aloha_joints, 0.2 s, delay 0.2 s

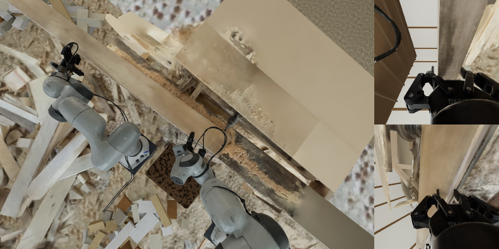R joints 65 26 6 -127 -99 144 51, 268 151 42, 66 24 -71, -66 -24 -71, 50. L joints 88 80 2 -56 -107 103 49, 249 1184 25, 94 34 0, 0 0 -100, 76. Camera 196 127 1094, 11 9 -99, 63 -78 0
[1.529, 1.400, 0.029, -0.975, -1.872, 1.806, 0.852, 0.87, 1.129, 0.461, 0.104, -2.215, -1.736, 2.513, 0.888, 0.57]

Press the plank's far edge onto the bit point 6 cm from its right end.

[1.529, 1.400, 0.029, -0.975, -1.872, 1.806, 0.852, 0.85, 1.138, 0.459, 0.112, -2.224, -1.728, 2.505, 0.894, 0.57]
